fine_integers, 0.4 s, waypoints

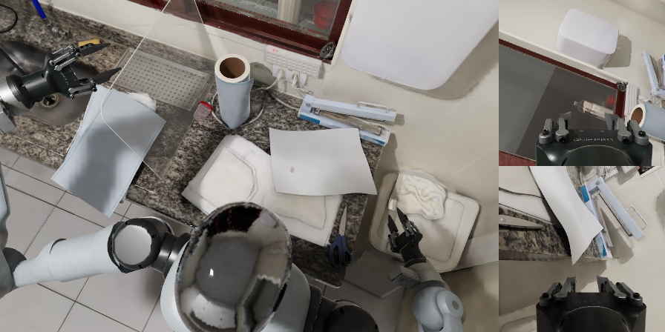R 369 -327 76, 82 36 -44, 54 -24 81, 33. L 298 417 499, 80 -59 -7, -26 -24 -93, 54. Camera -45 -36 1076, 36 15 -92, 38 -92 0
36933,-32666,7571,17319,16551,13970,3344,29809,41668,49903,-12374,16389,-18294,5432

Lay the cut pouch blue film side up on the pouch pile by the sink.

39651,-27330,5132,12462,18185,12821,3274,26775,25820,50344,-7075,18084,-18385,5310
